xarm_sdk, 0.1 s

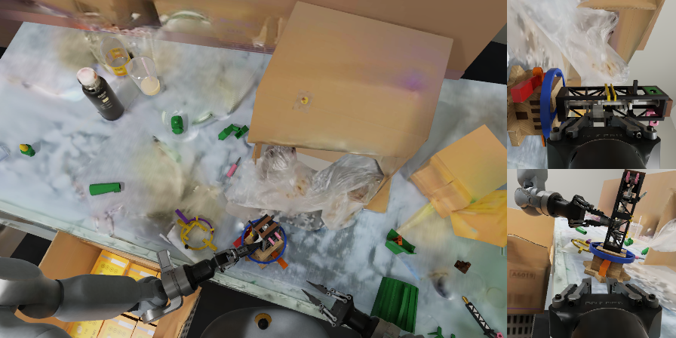R 213 -109 59, 59 78 -19, 80 -55 23, 23. L 317 24 137, 40 -92 0, 0 0 100, 16. Camera 151 36 1158, 34 -1 -94, -4 -100 0
right.set_servo_cartesian([212.6, -109.2, 58.5, 129.6, -72.5, 104.8])
right.set_gripper_position(193)
left.set_servo_cartesian([316.8, 24.2, 136.9, 90.2, 0.2, 23.7])
left.set_gripper_position(132)

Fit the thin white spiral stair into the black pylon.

right.set_servo_cartesian([212.4, -109.1, 58.4, 129.8, -72.5, 104.6])
right.set_gripper_position(197)
left.set_servo_cartesian([316.7, 23.2, 135.2, 90.1, 0.3, 23.6])
left.set_gripper_position(0)
